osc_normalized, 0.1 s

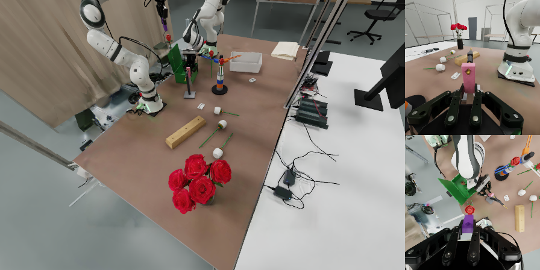R -27 -165 522, -2 -6 -100, 91 -41 1, 29. L 141 -172 159, 36 -83 -42, -92 -40 0, 28. Camera 871 -1132 882, -33 50 -80, 86 50 -5

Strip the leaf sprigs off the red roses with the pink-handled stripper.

[0.000, 0.000, 0.000, 0.000, 0.000, 0.000, 1.00, 0.006, -0.005, 0.001, 0.000, 0.000, 0.000, 1.00]
